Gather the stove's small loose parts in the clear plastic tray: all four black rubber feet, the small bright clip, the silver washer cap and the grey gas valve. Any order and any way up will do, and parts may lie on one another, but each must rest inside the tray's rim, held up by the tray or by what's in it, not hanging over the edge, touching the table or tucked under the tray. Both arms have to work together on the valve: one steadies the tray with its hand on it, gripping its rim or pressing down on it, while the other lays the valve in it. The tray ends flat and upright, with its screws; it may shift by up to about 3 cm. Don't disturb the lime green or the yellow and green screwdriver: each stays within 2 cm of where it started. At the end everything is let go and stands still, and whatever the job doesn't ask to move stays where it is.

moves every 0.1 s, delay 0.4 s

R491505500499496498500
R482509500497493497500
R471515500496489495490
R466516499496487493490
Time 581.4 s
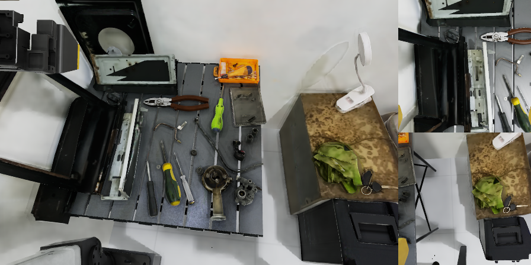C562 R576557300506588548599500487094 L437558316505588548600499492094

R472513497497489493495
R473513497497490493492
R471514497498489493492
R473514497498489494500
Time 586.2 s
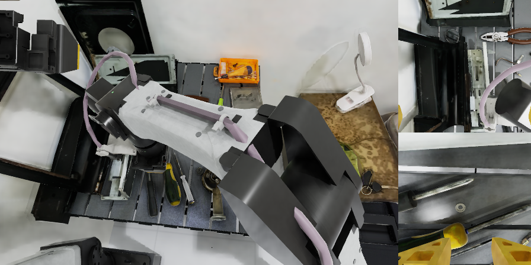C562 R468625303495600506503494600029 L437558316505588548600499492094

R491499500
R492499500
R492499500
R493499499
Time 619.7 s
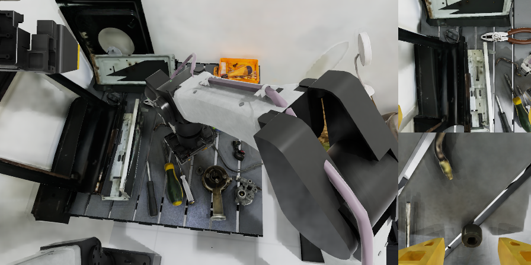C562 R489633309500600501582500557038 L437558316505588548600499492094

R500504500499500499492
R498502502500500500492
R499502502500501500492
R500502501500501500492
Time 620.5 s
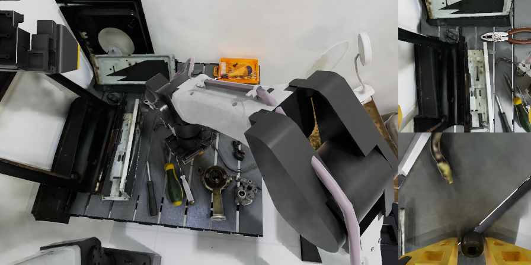C562 R489636309501600499582500557017 L437558316505588548600499492094

R501502500500500500506
R500499500
R500496501
R499490503502500502500
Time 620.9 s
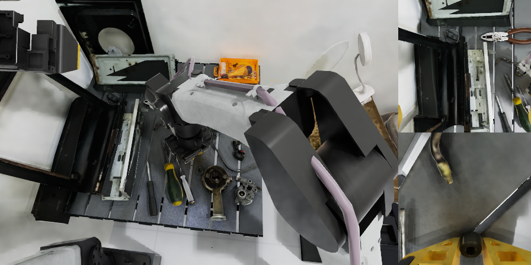C562 R489636309501600499583500556014 L437558316505588548600499492094

R497483505504500504500
R498469508504503503500
R499456511504505503500
R508452522505511504500
R517456530507516505500
R523462529506517505500
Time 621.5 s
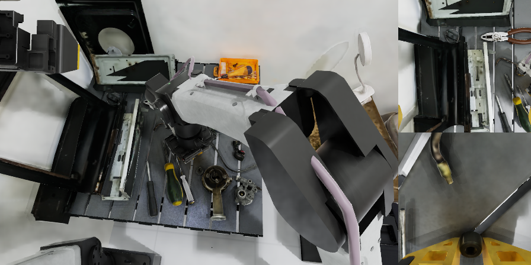C562 R489635309501600499583500556014 L437558316505588548600499492094

R528466529506518505500
R529468529507518505500
R527469527507517504500
R530471527507518504500
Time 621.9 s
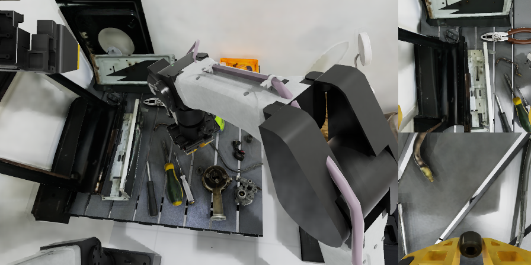C562 R493629313502600498588499548014 L437558316505588548600499492094

R531473528506519504500
R529473527506517504500
R531475528507518503500
R531480528506518503500
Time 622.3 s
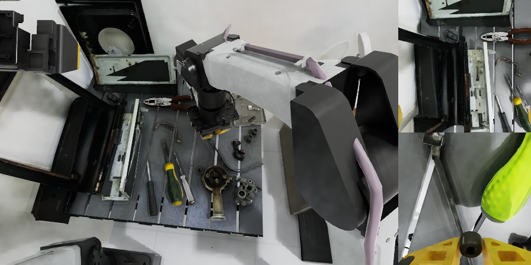C562 R503627321501600499595499531014 L437558316505588548600499492094

R529483526506517503500
R528487525505516502500
R525494520504515502500
R520497518503513502500
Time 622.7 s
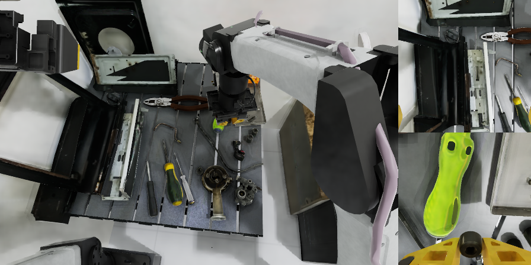C562 R512626327500600500599500515014 L437558316505588548600499492094

R518500516503511501500
R514499513502509501500
R511497512503507501500
R509497511503505501500
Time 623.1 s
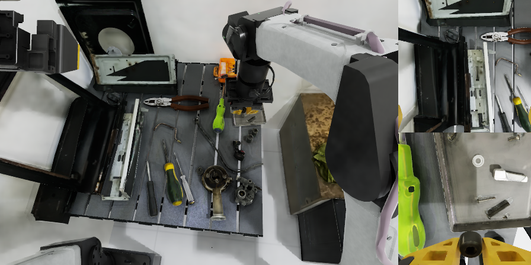C562 R522624334499600503600501496014 L437558316505588548600499492094

R508497510503504501500
R507498510503504501500
R507498509503504501500
R508499509502504501500
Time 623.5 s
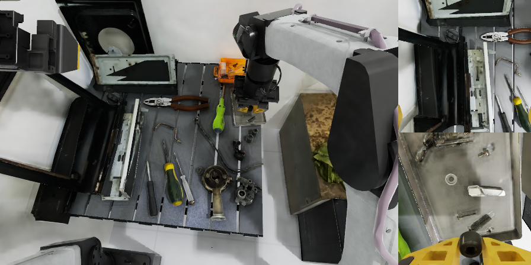C562 R527627337499600503599501487014 L437558316505588548600499492094

R507498507502503501500
R505496506
R503493505
R502493504
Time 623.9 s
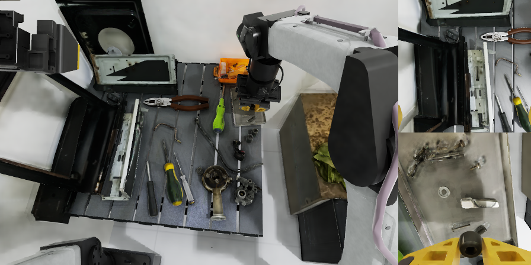C562 R528628338499600504599502484014 L437558316505588548600499492094

R502493504
R502493504
R502493504
R502493503
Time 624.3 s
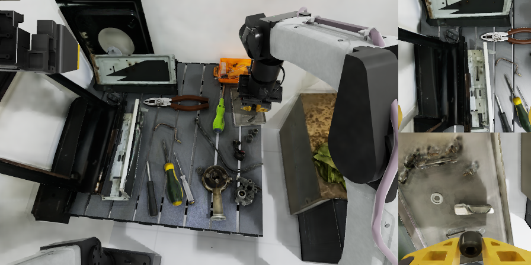C562 R529629339499600504599501483014 L437558316505588548600499492094

R501493503
R500493503
R499494502
R499494502
R499494502
R499494502
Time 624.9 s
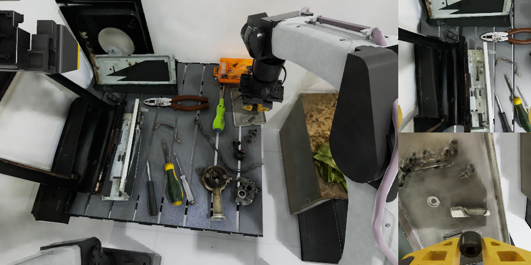C562 R530629339499600505598502482014 L437558316505588548600499492094

R499494502
R499495501
R500497500
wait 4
R498504498498499499500
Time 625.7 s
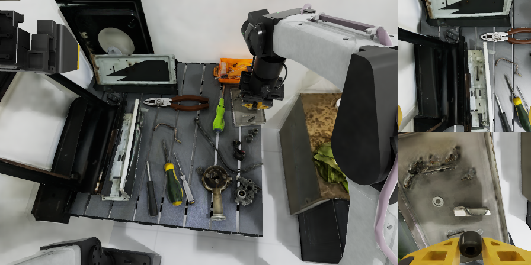C562 R530627340499600506598502482014 L437558316505588548600499492094

R497506497498498499500
R497507498498498499500
R498510496496498499500
R498513495495498499500
R497515495495498499500
R498520494494498498500
R498523493493498498500
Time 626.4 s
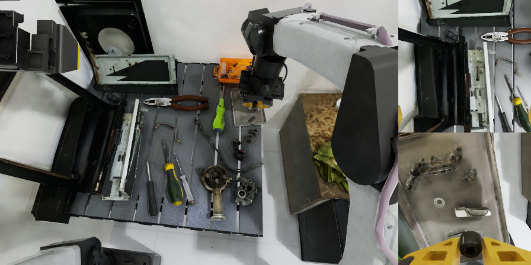C562 R530627340499600507598503482014 L437558316505588548600499492094

R498525492493498498500
R498528491492498498500
R499528490492498498500
R499527491492498498500
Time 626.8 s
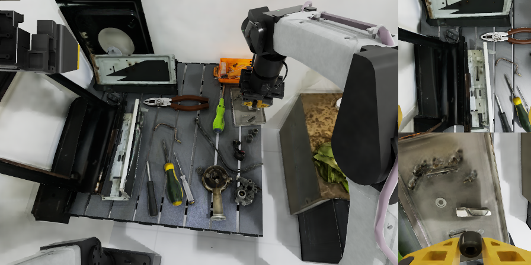C562 R530627341499600507598503482014 L437558316505588548600499492094

R499526490492498498500
R499526490492498498500
R499527491493498498500
R499527490492498498500
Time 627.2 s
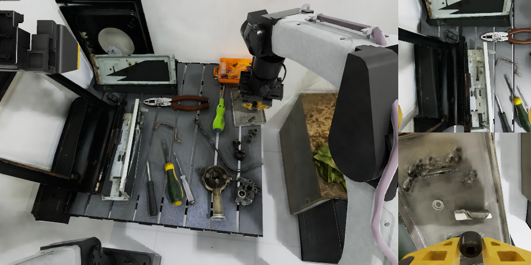C562 R530628341499600505598502482014 L437558316505588548600499492094

R499528489492498498500
R499529489492498498500
R500526489492498498500
R499524489493498498500
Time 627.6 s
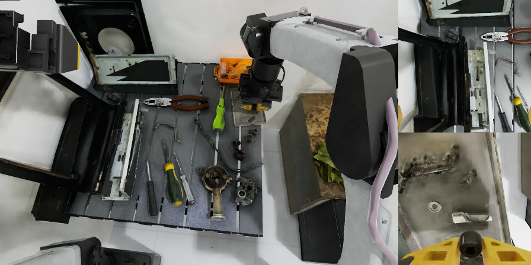C562 R530630340499600504598501482014 L437558316505588548600499492094

R499523490493498498500
R499522490493498498500
R499522490493498498500
R499522491494498498500
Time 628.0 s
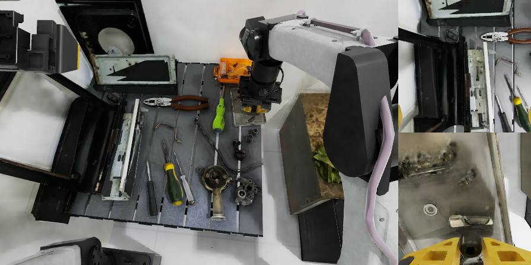C562 R530632340500600502598501482014 L437558316505588548600499492094

R499518492495498499500
R499510494497498499500
R499506495497498499500
R499502496499498499500
R498502497499499500514
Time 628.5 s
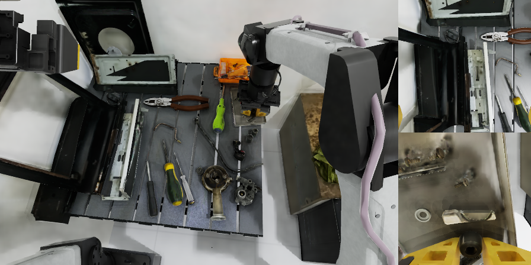C562 R530635339501600499598499482015 L437558316505588548600499492094

R499502497499499500509
R499502497
R499503497
R500503498
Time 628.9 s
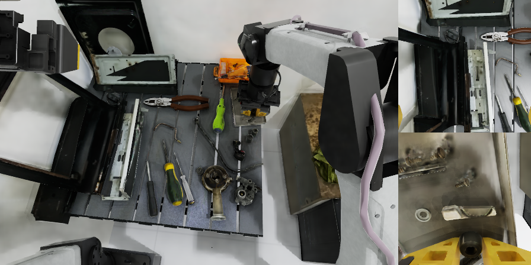C562 R530635339501600499599499483017 L437558316505588548600499492094

R500502498
R500502497
R500500499
R499497499500500501500
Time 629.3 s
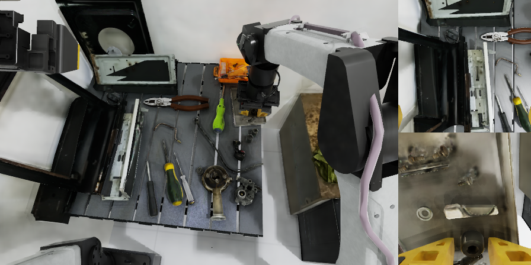C562 R530635339501600499599499484024 L437558316505588548600499492094

R499490501502500501500
R498483503504500502500
R497472504504498502500
R496461505504496502500
R489454502506489502500
R481450505510483503500
R476454495510478504500
R474457490511476504500
R475463484510475504500
R476469481508475503500
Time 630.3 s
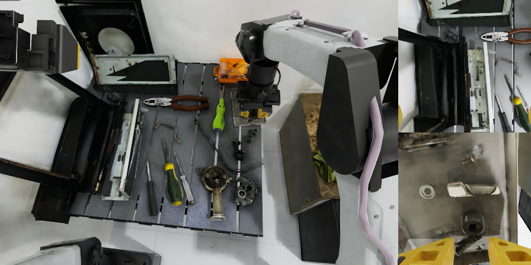C562 R528632336502600494600498490024 L437558316505588548600499492094

R477474480507475503507
R476475480508475503507
R476475480508476504507
R476475480508476504500
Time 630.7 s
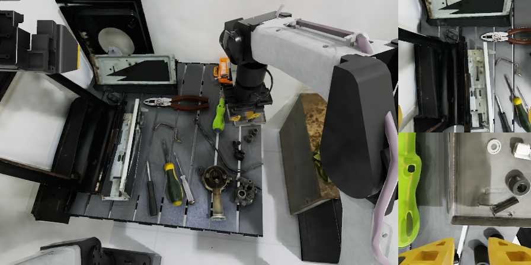C562 R520626330500600498599500516024 L437558316505588548600499492094

R476477480508476504505
R475479479508476504500
R475481479508476504500
R475482479508476504500
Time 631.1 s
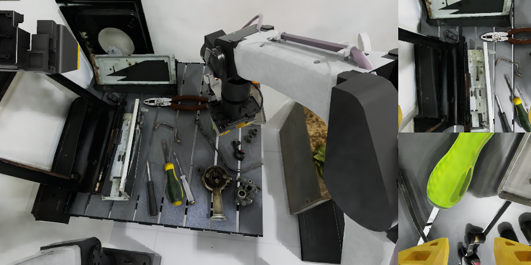C562 R512625321500600499591501541033 L437558316505588548600499492094

R476482479508476504500
R477483480507477504500
R484482488507483504500
R486484492507486504500
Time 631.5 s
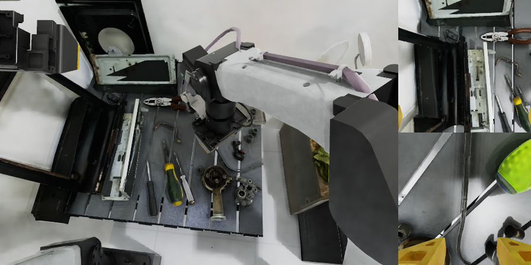C562 R503625312498600501577501563036 L437558316505588548600499492094

R488485494507487504500
R487486493507488504500
R489486494506489504500
R491485497506492504500
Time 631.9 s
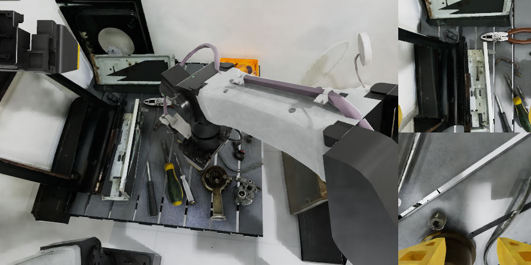C562 R496626305497600501561500580036 L437558316505588548600499492094

R493485500506495504500
R493485501506496504500
R493486501506497504500
R493486501506497504500
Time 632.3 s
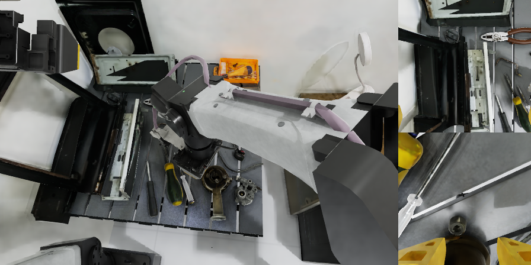C562 R493628301497600502551500586036 L437558316505588548600499492094

R494486501506498504500
R496485503505499504500
R497483505505500503500
R497482506505500504500
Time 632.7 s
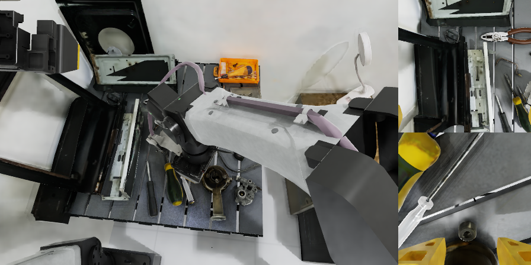C562 R491629299496600502546500589036 L437558316505588548600499492094

R497482506505500504500
R497482506505500504500
R497482506505500504500
R498484506505500503500
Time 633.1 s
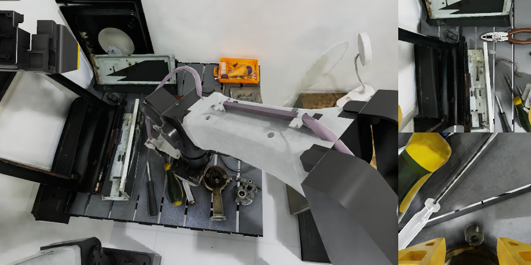C562 R491630298496600502544500590036 L437558316505588548600499492094

R499489505504501502500
R500495503
hold
hold
hold
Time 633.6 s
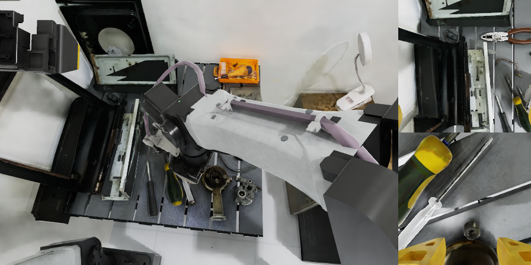C562 R490627298493600505543498590036 L437558316505588548600499492094

R502504501499504499500
R503508500498507498500
R504514499496508497500
R506520498495508496500
R507526496494506494500
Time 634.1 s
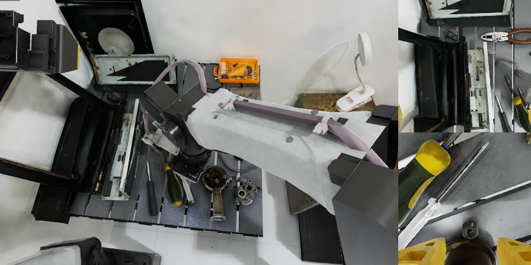C562 R490626299492600507543497590036 L437558316505588548600499492094

R508532494492504493500
R508530494493503493500
R507526495494503494500
R506521496495502495500
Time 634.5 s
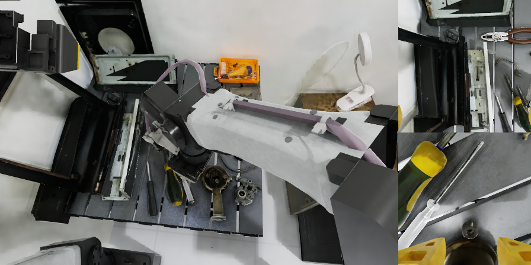C562 R490626299493600507547498588036 L437558316505588548600499492094

R506520496495502495500
R505518497496502496500
R505515497496502497500
R505514498497502497495
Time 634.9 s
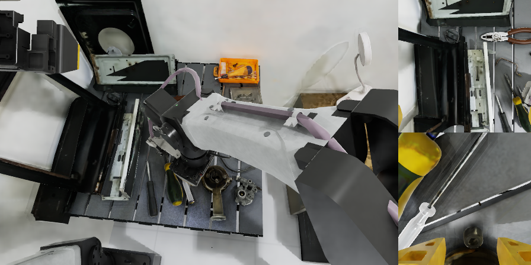C562 R491631298497600502549499587036 L437558316505588548600499492094

R505513497497502497495
R504513497497501497492
R505513497496501497492
R504512497497501497492
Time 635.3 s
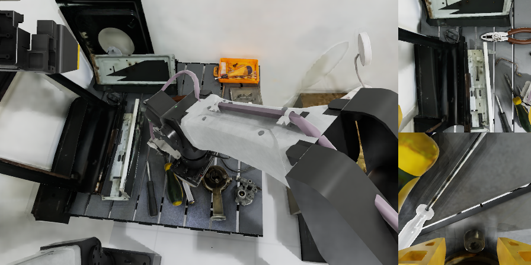C562 R491633298498600501550500587035 L437558316505588548600499492094

R503508497498501498492
R502503499499501499492
R501501499499500500492
R501501499499500500493
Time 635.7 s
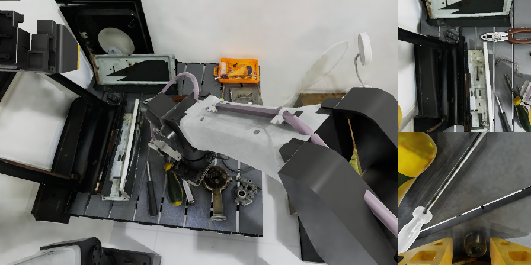C562 R492635297500600500550500587024 L437558316505588548600499492094

R501501499499500500494
R500501499499500500495
R500501499499500500495
R499499500500500501506
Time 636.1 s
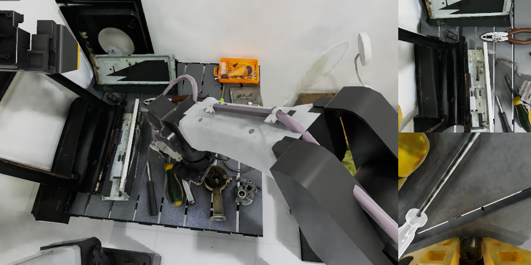C562 R492636297501600500550500586015 L437558316505588548600499492094

R499496501
R498489502502500503500
R495482504504500504500
R494470507504499504500
